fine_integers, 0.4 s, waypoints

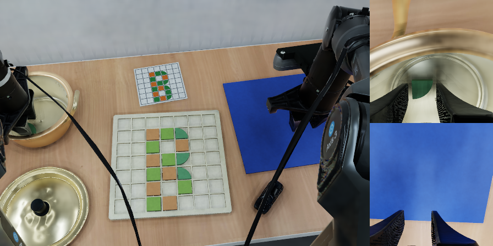R 291 -262 82, -2 1 -100, 4 -100 -1, 34. L 384 270 23, 0 -1 -100, 99 -11 0, 34. Camera -31 -5 655, 51 -6 -86, -11 -99 0
29056,-26189,8201,-31269,-659,264,3380,38397,27010,2324,23411,20890,-76,3354

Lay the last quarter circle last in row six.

29079,-26196,8237,-31302,-663,228,3366,38449,27246,1683,23410,20936,-33,3286
